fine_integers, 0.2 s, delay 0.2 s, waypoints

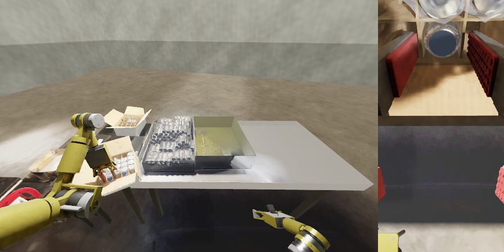R 373 -419 -79, 54 0 -84, -1 -100 0, 83. L 468 443 114, -15 -7 -99, 43 -90 1, 43. Base. Camera 57 0 760, 81 0 -58, 0 -100 0
37320,-41882,-7892,30153,-89,8763,8300,46786,44304,11396,30150,6788,-2467,4265,0,0,0

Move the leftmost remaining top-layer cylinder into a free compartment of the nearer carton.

37328,-41873,-7893,30165,-204,8686,8300,46710,44405,12090,30243,6876,-2309,5996,-1,0,-5
